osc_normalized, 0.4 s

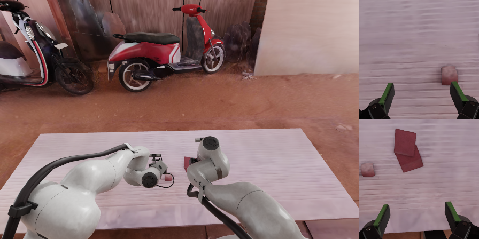R 418 -204 275, 26 -4 -96, 2 -100 4, 91. L 453 82 152, 57 3 -82, 1 -100 -3, 91. Camera -81 -31 1159, 70 -5 -71, -4 -100 2

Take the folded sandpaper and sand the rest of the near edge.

[0.088, 0.191, -0.185, -0.145, -0.042, -0.079, -1.00, 0.013, 0.211, 0.200, -0.001, 0.034, -0.001, -0.99]
